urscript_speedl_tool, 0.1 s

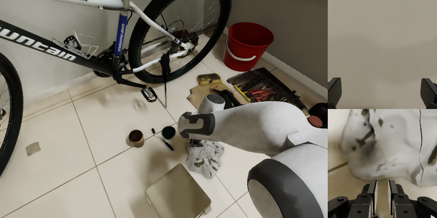R 150 827 367, -14 98 -12, 14 -10 -99, 14. L -390 601 -76, 0 100 -1, 48 -1 -88, 85. Camera 903, 0 82 58, 100 0 0

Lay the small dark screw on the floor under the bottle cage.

speedl(in_tool([-0.070, -0.054, 0.001, 0.09, 0.04, 0.64]), a=5) # right
rq_move(201) # right
speedl(in_tool([0.000, 0.000, 0.000, 0.00, 0.00, 0.00]), a=5) # left
rq_move(0) # left
